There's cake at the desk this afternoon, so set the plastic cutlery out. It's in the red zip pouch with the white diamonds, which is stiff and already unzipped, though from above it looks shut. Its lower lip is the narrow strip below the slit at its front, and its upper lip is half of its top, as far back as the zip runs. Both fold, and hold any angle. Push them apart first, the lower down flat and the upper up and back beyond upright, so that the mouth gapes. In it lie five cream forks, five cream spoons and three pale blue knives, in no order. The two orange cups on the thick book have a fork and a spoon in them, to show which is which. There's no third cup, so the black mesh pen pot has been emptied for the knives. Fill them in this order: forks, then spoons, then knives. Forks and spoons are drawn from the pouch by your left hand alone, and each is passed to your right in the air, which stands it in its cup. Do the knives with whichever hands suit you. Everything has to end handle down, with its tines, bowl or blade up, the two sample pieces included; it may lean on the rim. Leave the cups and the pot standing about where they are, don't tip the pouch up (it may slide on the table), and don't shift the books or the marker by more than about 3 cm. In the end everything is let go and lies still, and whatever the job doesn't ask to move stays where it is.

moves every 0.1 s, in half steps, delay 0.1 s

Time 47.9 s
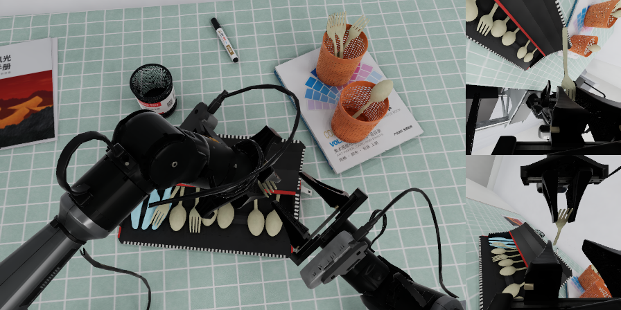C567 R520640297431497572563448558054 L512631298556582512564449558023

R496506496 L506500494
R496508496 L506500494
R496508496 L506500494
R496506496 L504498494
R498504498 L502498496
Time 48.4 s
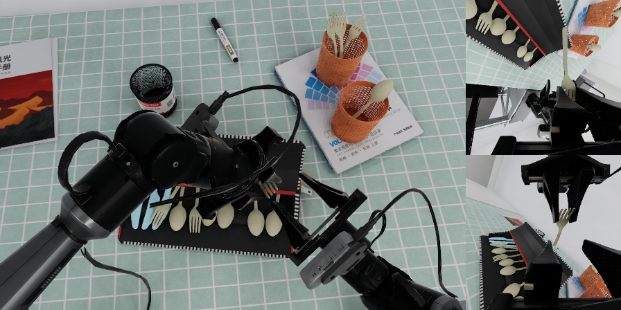C567 R520641297430497572563448558054 L513631298556582511563449558023

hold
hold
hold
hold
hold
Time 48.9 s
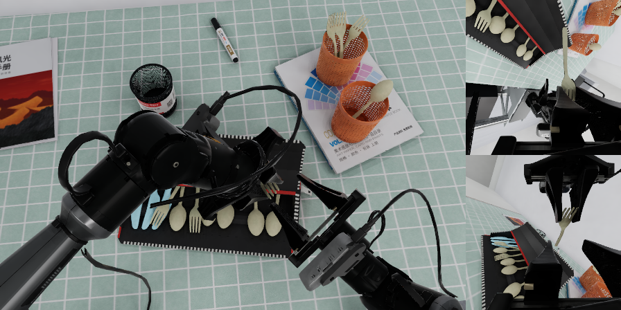C567 R519641296430497571562448559054 L513631298556582511563449558023

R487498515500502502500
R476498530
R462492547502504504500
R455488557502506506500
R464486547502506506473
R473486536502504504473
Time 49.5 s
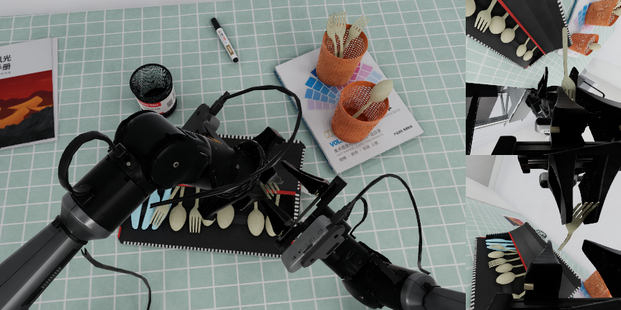C567 R513642303430498571562449559048 L513631298556582511563449558023

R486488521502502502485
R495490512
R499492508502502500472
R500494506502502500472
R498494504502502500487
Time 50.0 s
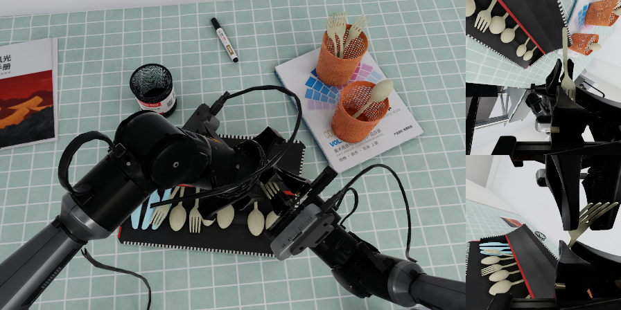C567 R511641306431497572563449558010 L513631298556582511563449559023

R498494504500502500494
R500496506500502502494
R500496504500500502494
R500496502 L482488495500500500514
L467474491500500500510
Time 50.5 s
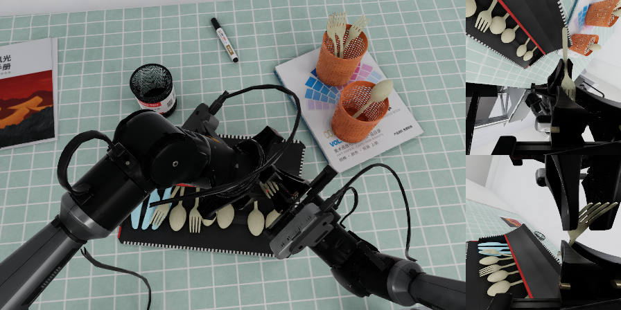C567 R510641306431497572563449558007 L513630298556582511563449559025

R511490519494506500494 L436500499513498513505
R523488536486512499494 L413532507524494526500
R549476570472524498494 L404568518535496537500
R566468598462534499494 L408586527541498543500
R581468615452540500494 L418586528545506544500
